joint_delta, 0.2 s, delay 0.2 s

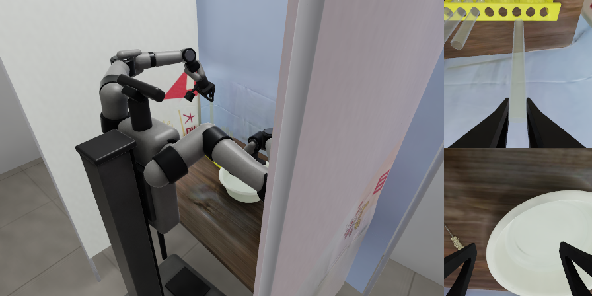R joints -16 82 -15 -142 -21 -47 -85, 307 -193 167, 0 -2 -100, 4 100 -2, 89. L joints -87 49 -67 -80 -71 -63 -18, 520 204 320, 39 -11 -91, 25 97 0, 18. Camera -433 -666 909, 63 53 -56, 64 -77 0

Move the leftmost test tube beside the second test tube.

L487490479484552517450496
